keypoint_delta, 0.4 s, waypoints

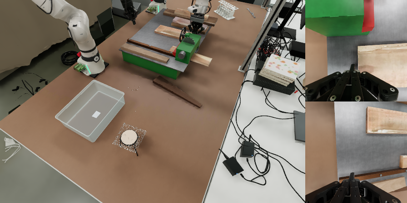R -143 636 1203, 27 95 -15, 84 -31 -46, 0. L 315 745 1187, -8 98 -18, -87 2 50, 0. Camera 868, -1 80 60, 100 1 0

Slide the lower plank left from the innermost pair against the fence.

R500500501496502501504499497 L433499539496499498496500498
